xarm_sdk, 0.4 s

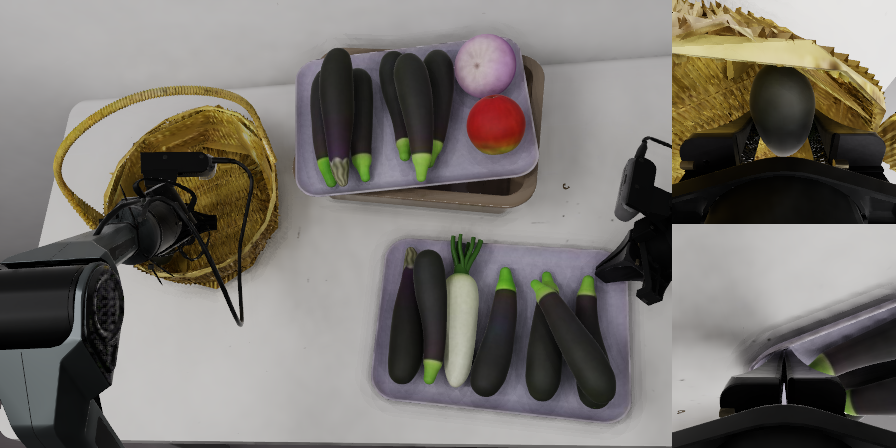R 321 -186 18, -5 61 -79, -90 31 30, 0. L 395 401 50, 36 42 -83, -18 91 38, 39. Camera 0 3 863, 42 16 -89, 3 -99 -17
right.set_servo_cartesian([321.4, -185.5, 18.1, 159.4, 32.6, -120.2])
right.set_gripper_position(0)
left.set_servo_cartesian([395.4, 400.7, 49.8, 155.2, 23.9, -179.5])
left.set_gripper_position(331)

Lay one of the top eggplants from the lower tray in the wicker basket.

left.set_servo_cartesian([397.5, 400.7, 47.3, 155.3, 23.8, -179.3])
left.set_gripper_position(194)
